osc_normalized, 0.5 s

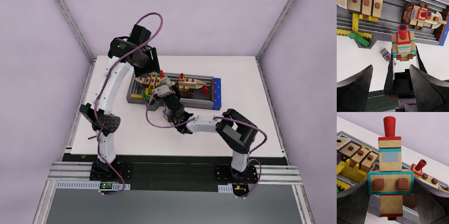R 376 31 190, 97 22 1, 20 -91 37, 63. L 383 103 296, 51 -21 -83, 9 -95 30, 61. Camera -168 6 935, 48 2 -88, 2 -100 -2

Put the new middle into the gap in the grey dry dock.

[-0.003, 0.005, 0.001, -0.005, -0.001, 0.000, 0.49, 0.049, -0.193, -0.177, -0.048, 0.032, 0.057, -0.41]
